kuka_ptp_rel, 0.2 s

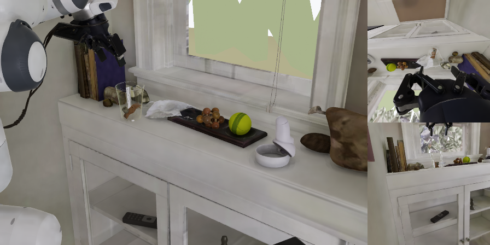R joints 15 -4 1 -96 -16 111 40, 611 118 194, 38 -16 -91, 33 94 -2, 88. Camera -492 -622 550, 84 39 -38, 42 -91 0

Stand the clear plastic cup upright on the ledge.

PTP_REL {A1 0.02, A2 0.18, A3 0.02, A4 0.31, A5 0.00, A6 -0.29, A7 -0.08}
